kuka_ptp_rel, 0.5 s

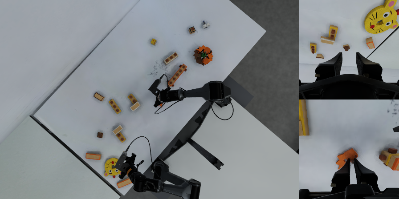R joints 43 110 -76 -4 58 44, 276 -43 27, 0 1 -100, 7 -100 -1, 11. L joints 30 48 -41 -16 53 27, 213 368 167, 55 11 -83, -19 98 0, 31. Camera 284 52 1340, 3 -3 -100, -75 -66 0

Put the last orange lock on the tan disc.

R: PTP_REL {A1 -2.68, A2 -5.55, A3 -1.41, A4 -0.15, A5 4.88, A6 -6.02}
R: GRIP(0.0)
L: GRIP(32.5)
